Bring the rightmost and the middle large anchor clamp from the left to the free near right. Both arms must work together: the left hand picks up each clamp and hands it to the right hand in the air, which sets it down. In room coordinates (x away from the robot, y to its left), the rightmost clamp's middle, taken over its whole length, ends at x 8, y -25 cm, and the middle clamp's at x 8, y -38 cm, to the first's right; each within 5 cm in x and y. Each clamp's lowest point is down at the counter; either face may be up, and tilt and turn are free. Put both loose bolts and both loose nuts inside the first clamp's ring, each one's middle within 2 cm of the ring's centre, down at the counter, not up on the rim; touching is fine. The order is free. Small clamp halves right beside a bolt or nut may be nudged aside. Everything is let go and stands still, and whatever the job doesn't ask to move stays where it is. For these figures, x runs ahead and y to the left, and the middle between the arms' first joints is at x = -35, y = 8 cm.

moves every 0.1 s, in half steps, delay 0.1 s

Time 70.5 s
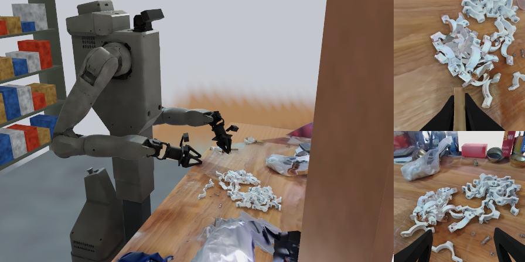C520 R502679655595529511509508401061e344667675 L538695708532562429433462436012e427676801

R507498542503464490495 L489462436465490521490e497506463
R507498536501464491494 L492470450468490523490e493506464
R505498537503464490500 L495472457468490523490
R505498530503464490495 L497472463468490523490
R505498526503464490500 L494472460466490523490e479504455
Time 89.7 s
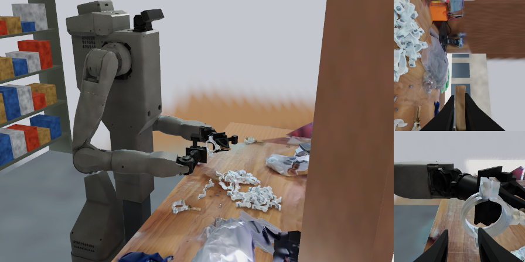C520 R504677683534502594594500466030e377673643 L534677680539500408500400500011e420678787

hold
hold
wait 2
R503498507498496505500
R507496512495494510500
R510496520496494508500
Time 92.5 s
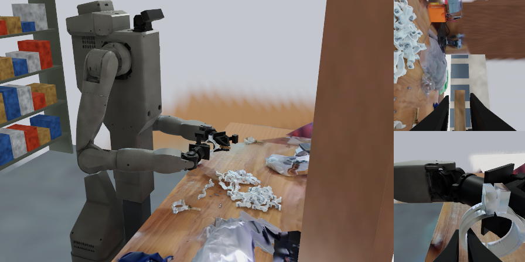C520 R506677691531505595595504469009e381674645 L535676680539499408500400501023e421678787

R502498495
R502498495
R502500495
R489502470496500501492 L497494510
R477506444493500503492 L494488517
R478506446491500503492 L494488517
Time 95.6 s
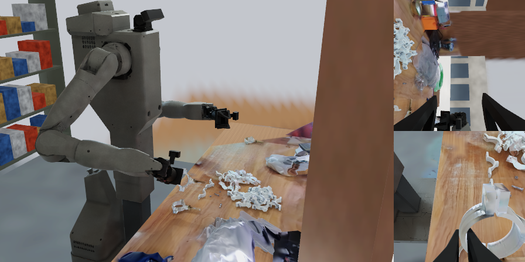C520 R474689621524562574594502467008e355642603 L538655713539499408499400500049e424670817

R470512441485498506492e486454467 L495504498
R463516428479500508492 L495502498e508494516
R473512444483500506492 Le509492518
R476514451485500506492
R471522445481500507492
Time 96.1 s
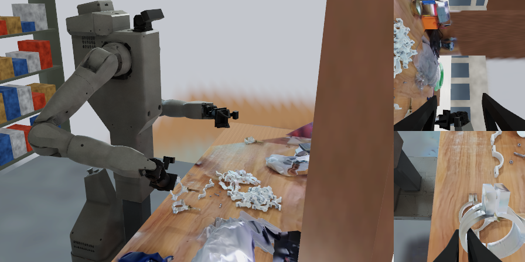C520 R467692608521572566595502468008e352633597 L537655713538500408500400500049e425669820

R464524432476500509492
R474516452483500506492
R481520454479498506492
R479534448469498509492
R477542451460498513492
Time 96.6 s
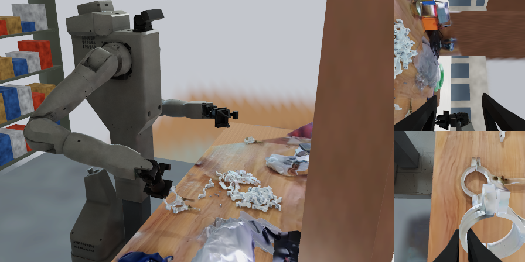C520 R462697596517584552595501468008e350628594 L538655713539500408500400500049e425669821

R480540463461500515492
R489536476463498514492
R492536479462498512492 Le508496510
R497532475461498510492 Le508496510
R500528477463498509492
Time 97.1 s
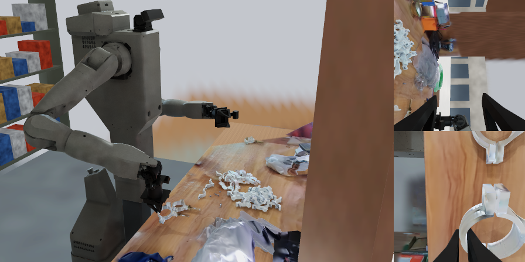C520 R457709588505598521595502468008e351624591 L538654713539500408500400500049e425669821

R504514483476498505492
R507512491488498502492
R507514489492500501492
R503520490492500501492
R499518492492500501492
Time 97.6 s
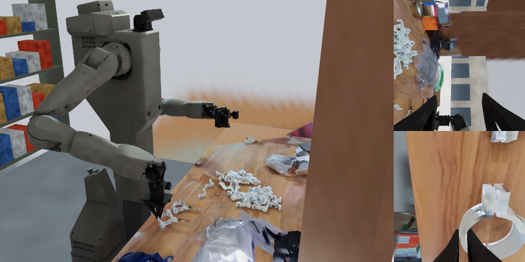C520 R457713585501600505595501469008e354624590 L538655714539500408499400500049e426668822

R499518496
R501516497496502501492
R502516493494502500492
R502516495494500500492
R499514498
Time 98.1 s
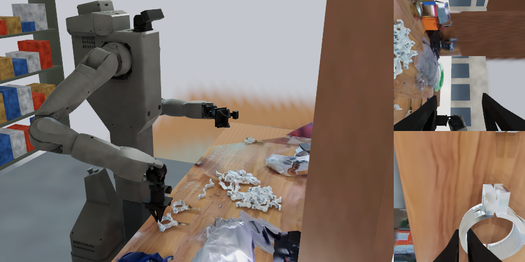C520 R457716584500600500595500469008e355626591 L538655713539500408500400500049e426668822

R497512499
R496510500
R496508500
R494510500
R494510500
R496508500
R496508500
R496508500
R496508500499500503515
R496508500499500503515
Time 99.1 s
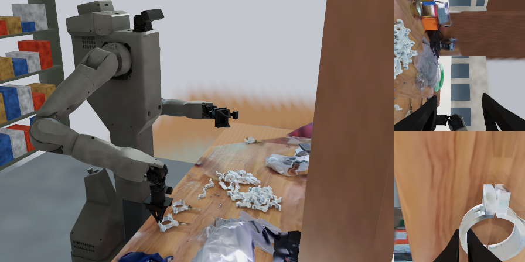C520 R458717584500600499595500469008e355627591 L538655713539500408500400500049e426668822

R496508500500502500513
hold
hold
hold
hold
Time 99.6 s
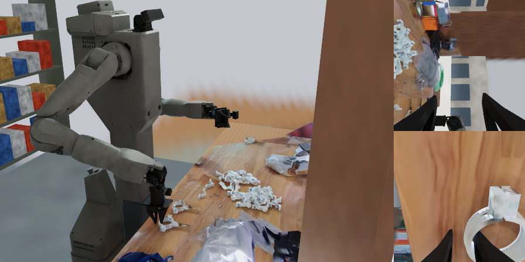C520 R457718584500600499595500469021e355627591 L538655713539500408500400500049e426668822

R502470495
R503442490
R527432503
R547436512496496501500
R567462526
R552484525
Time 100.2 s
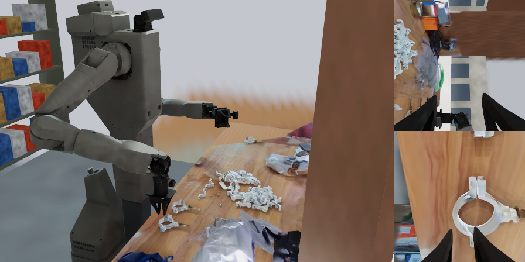C520 R462707584498600498595501469021e358624588 L538655713539500408500400500049e426668822

R552498525
R550500524
R569498530502498499500
R581492534
R575492530
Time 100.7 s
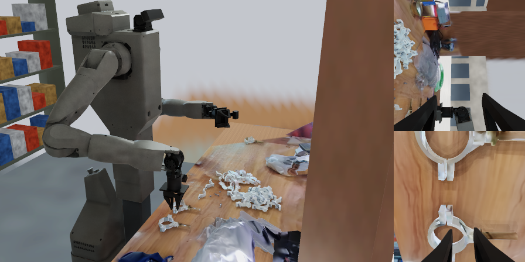C520 R475706591498600499595501470021e368634591 L538655713539500408500400500049e426668822

R573494530
R573496530
R571496531501498497500e566520505
R574496532e567514503
R575492530499498498500
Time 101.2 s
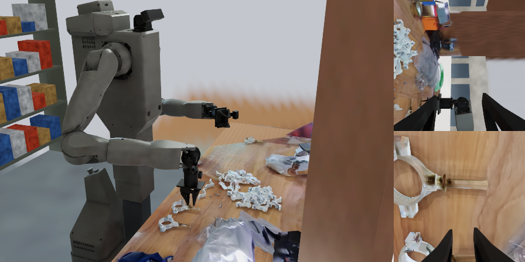C520 R490707600499600500596501472021e384642595 L538655713539500408500400500049e426668822

R573490520
R576492532501496497500
R570498540e570508510
R566500535500496500500e569502507
R571496529
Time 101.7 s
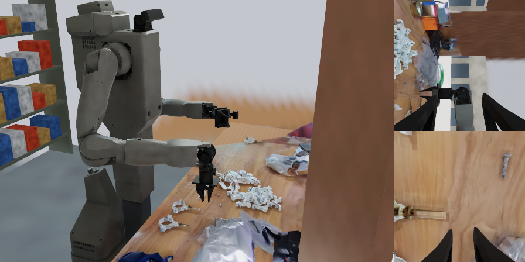C520 R506707607498600499596502474021e399646598 L538655713539500408500400500049e426668822

R577494523499498496500
R568502528
R553506534e555498511
R529504519e531488497
R515508507
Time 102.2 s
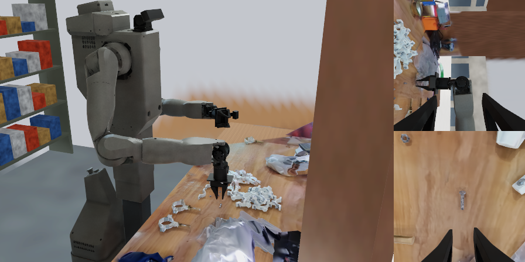C520 R520708614499600500597501475021e413647602 L538655713539500408500400500049e426668822

R513510495
R501520502
R494520507
R490520512e495494493
R490520512e497492491
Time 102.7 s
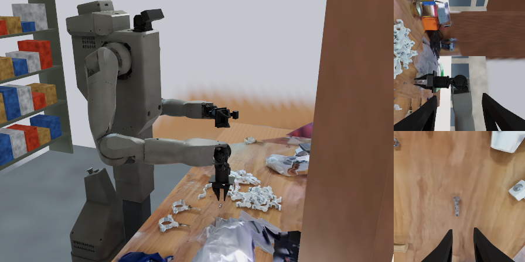C520 R522710614500600499597500474021e414647602 L538655713539500408500400500049e426668822

R489514506
R496506495
R494508496
R496506500
R496504500
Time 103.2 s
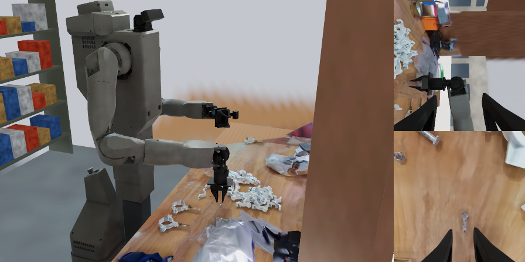C520 R520714617499600500597500475021e414647601 L538655713539500408500400500049e426668822

hold
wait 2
R497508499
R500512500500498500500
R498514501
R500514500
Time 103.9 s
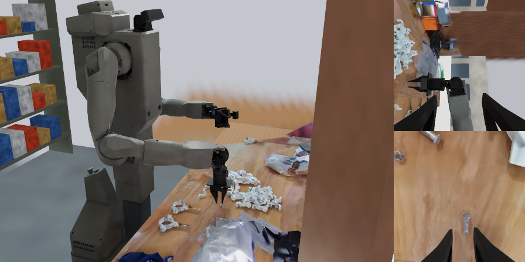C520 R520715617500600499597500475021e413647602 L538655713539500408500400500049e426668822

R499516503
R499516503
R499514503
R500514506
R500514506e506498498
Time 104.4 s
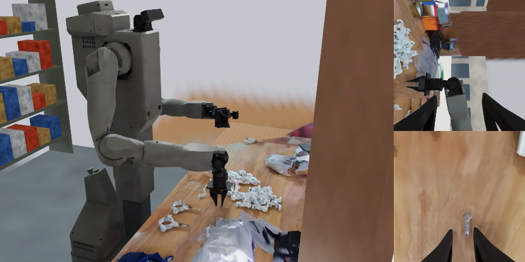C520 R519717615500600499597500475021e413647602 L538655713539500408500400500049e426668822

R500514506e506496498
R500510504
R500500500500500500500
R500500500
R501498502
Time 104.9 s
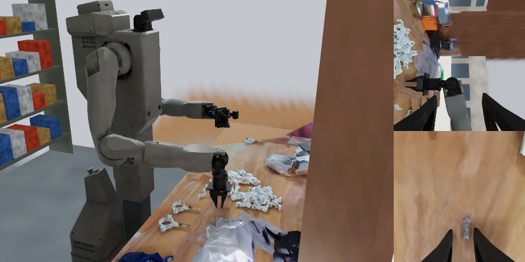C520 R520719615500600498597499475022e413648602 L538655713539500408500400500049e426668822

R501500504
hold
R504498511
R504500518503500503500
R506498515
R505498513
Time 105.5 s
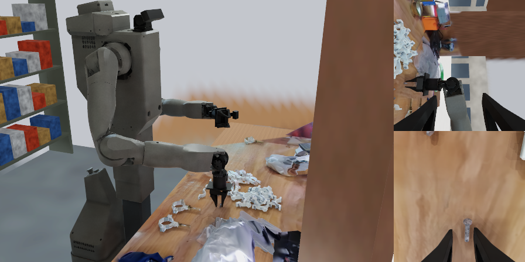C520 R520718616500600498597500475022e413648602 L538655713539500408500400500049e426668822

R502500506500500500478
R499502503500500500478
R499502503501500502491
R499502503501500502494
R499502503500498500494
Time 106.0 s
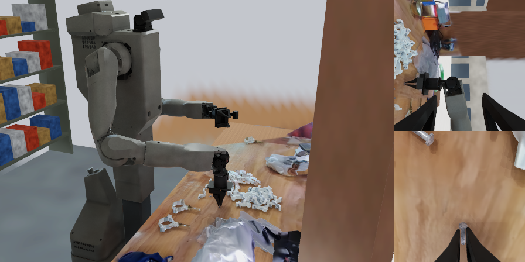C520 R520718617500600499597500475006e414647602 L538655713539500408500400500049e426668822

R499500503500498500494
R501472497
R504442492
R477424489499494498494
R450420480499488496494
R424452475497486499494
R413490477499488503494e426456451
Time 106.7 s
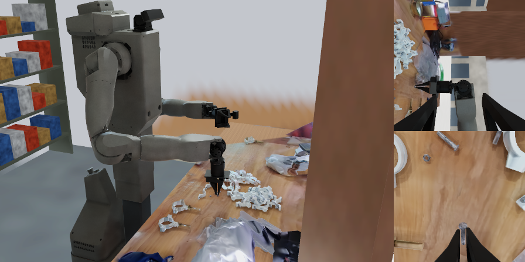C520 R516704618501600500598499481006e410643597 L538655713539500408500400500049e426668822

R410508489499488503494e429458458
R442504492499492503494
R448496485498490501494
R439496486499486498494
R423496494499484498494
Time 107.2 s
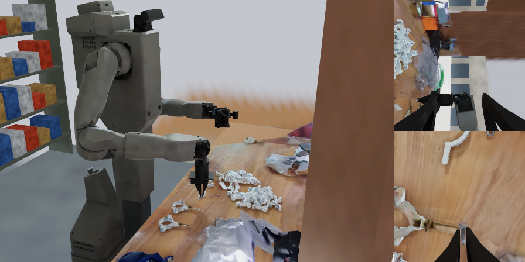C520 R500705616500600500600500491006e396635589 L538655713539500408500400500049e426668822

R437504485499490503494
R441504484499484503494
R438500489499476498494
R435498497499476498494
R435520486499484503494
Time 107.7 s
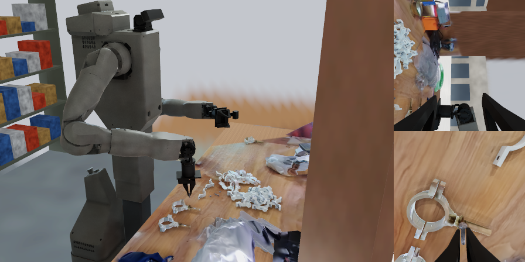C520 R485705616501600500600499507006e384628584 L538655713539500408500400500049e426668822

R453532488498488501494
R464532494498492501494
R468528499501494502494
R476520498500494500494
R488516496
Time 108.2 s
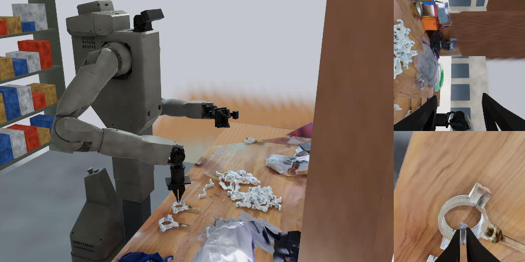C520 R475711615500600500599500516006e377624582 L538655713539500408500400500049e426668822

R493516494
R499516496
R501516497
R499516498
R501516502
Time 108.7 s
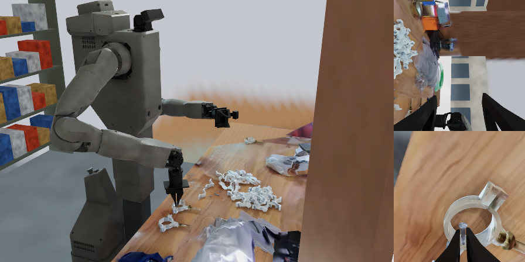C520 R474715613500600499599500517006e376624583 L538655713539500408500400500049e426668822

R501512502
R501508502
hold
hold
hold
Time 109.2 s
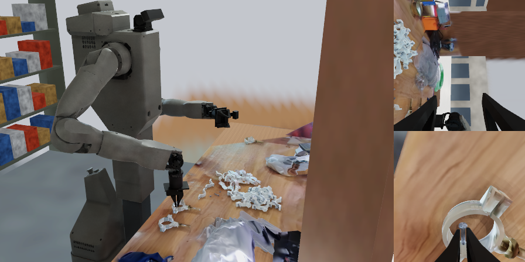C520 R474717613500600499599500517006e376625583 L538655713539500408500400500049e426668822

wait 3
R500500500500500500514
hold
hold
R500500500500500500492
R500500500500500500491
R498500501500500500495
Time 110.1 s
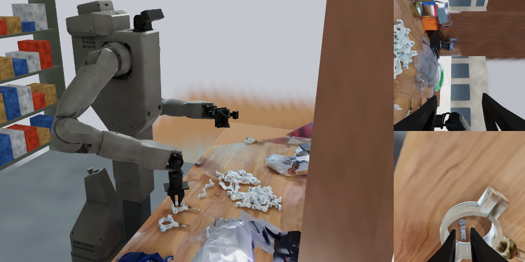C520 R474717613500600499599500517012e376625583 L538655713539500408500400500049e426668822

hold
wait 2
R501472497
R502446495
R533434513500492500500
R566432516497486499500
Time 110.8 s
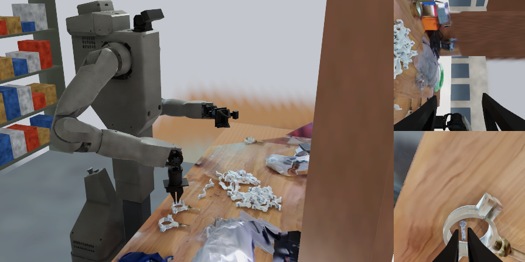C520 R473712615499600500598501518009e377625583 L538655713539500408500400500049e426668822

R587456532499484496514
R588482548503486497514
R576498544502486499508
R549502533502490499500
R554496531502488499500
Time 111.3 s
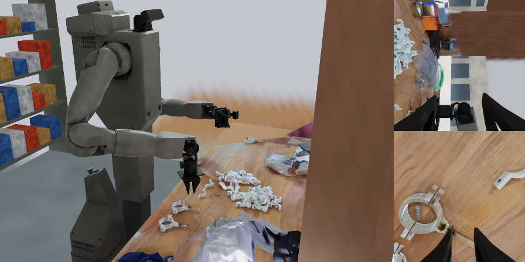C520 R490705622500600499595500530022e390631586 L538655713539500408500400500049e426668822

R562496530500484500500
R573496530497482499500
R559494533501486497500
R554496535502480499500
R559498532500472500500
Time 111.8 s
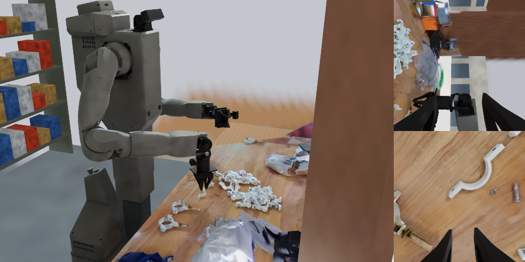C520 R504705629501600499590499543022e403638591 L538655713539500408500400500049e426668822

R557500526498474501500
R566496533499480498500
R562500535500484500500e566502518
R554504529500486500500e561498516
R543498518502490499500
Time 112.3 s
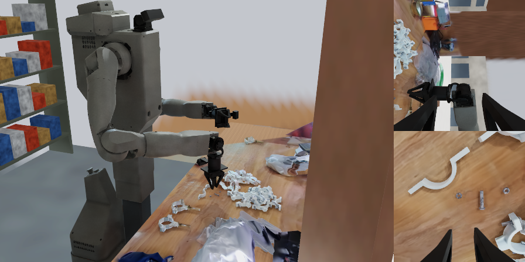C520 R516707636500600498581501559022e415641596 L538655713539500408500400500049e426668822

R531500510
R516516509
R507514506
R497516510
R493516509e500494496
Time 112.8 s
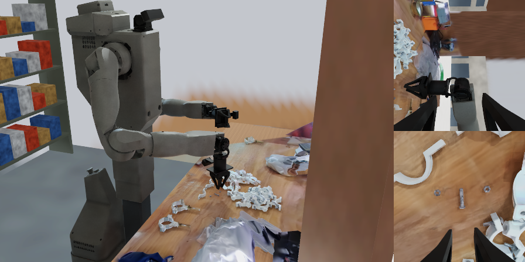C520 R522708638501600499579500561022e421641598 L538655713539500408500400500049e426668822

R492518507e500494496
R493514503
R499508498
R498510501
R496510501
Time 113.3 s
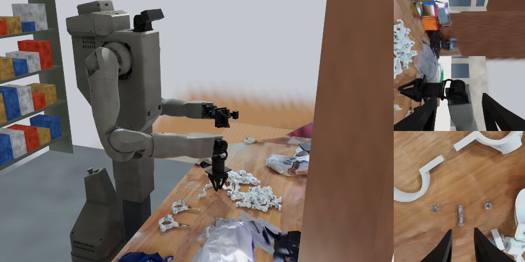C520 R520712640500600499578500562022e421641599 L538655713539500408500400500049e426668822

R496508500
R497504499
hold
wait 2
R496506500498502501500
R494510502
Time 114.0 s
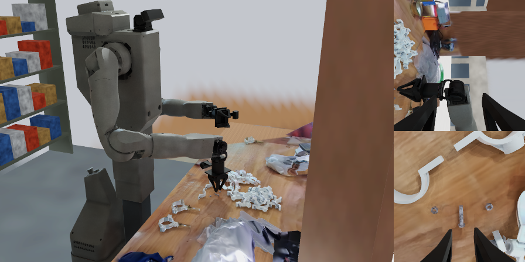C520 R520713640501600499579500561022e421642599 L538655713539500408500400500049e426668822

R493514505
R493512505
R496512501
R499514503
R497514503
